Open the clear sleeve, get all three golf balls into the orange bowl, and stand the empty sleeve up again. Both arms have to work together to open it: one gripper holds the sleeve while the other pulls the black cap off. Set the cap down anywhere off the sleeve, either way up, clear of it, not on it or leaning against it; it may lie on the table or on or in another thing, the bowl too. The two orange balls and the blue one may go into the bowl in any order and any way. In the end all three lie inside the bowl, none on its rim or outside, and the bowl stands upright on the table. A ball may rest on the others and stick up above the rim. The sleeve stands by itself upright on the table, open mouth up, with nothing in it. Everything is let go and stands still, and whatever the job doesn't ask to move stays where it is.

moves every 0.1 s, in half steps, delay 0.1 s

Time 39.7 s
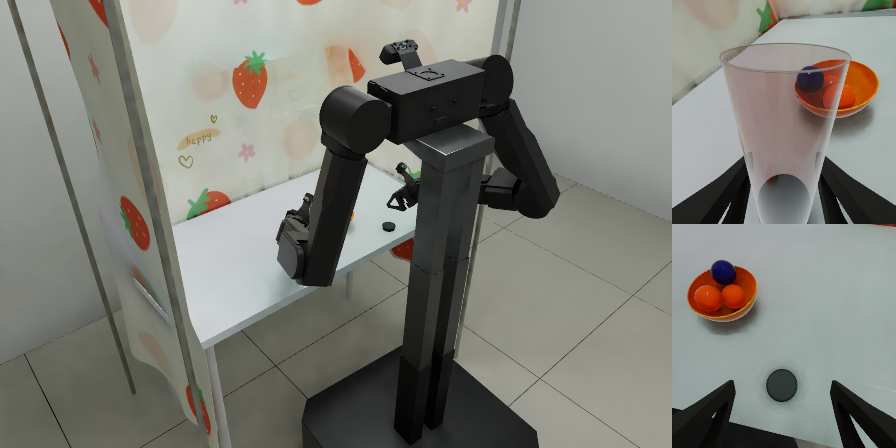C535 R549753642440564548562500578075e645704584 L477758620519535592594519473046e480712506

L483530473514494471490
L484532481512494474490
L487528491510494480490
L490518500508496486490
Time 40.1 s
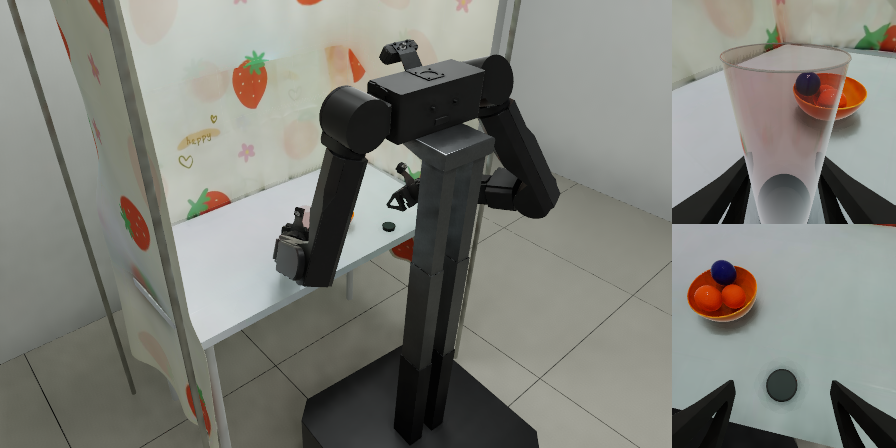C535 R549753642440564548562500578075e645704584 L476764614521521595597503478046e480712506

L492506514506498492490
L492502519505500496490
L494502515507500497490
L496504512
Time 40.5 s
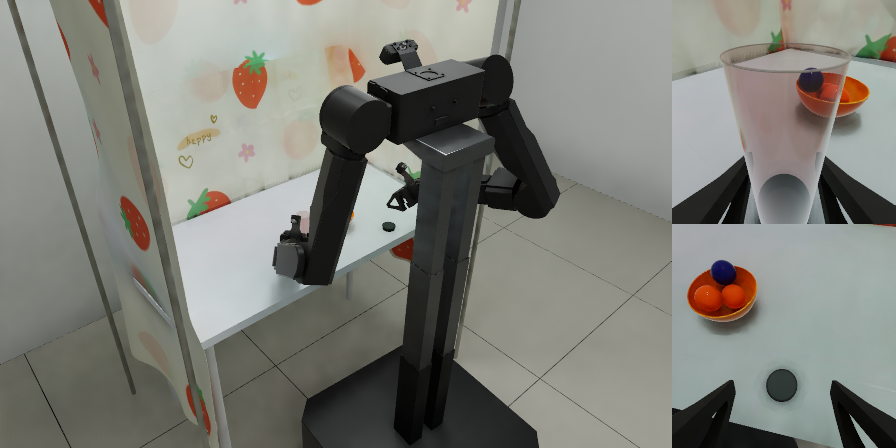C535 R549753642440564548562500578075e645704584 L475767614520516597598499480046e480712508

L502506511
L503500512
L503500510
L503500510
